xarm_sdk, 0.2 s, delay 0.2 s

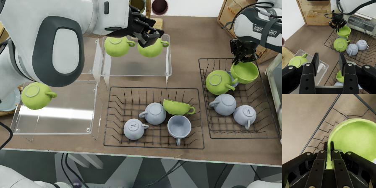R 573 -346 108, -5 5 -100, -78 -62 1, 7. L 404 5 450, 45 -64 -62, -84 -54 -5, 39. Camera -8 4 855, 47 6 -88, 6 -100 -3
right.set_servo_cartesian([572.8, -346.1, 107.6, 179.5, 4.4, -51.6])
right.set_gripper_position(72)
left.set_servo_cartesian([404.5, 5.2, 449.8, -175.7, -51.5, -60.4])
left.set_gripper_position(372)

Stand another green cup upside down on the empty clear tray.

right.set_servo_cartesian([568.1, -316.7, 197.6, 179.1, 14.0, -55.1])
right.set_gripper_position(0)
left.set_servo_cartesian([417.1, -27.3, 441.6, -179.6, -51.7, -57.6])
left.set_gripper_position(368)
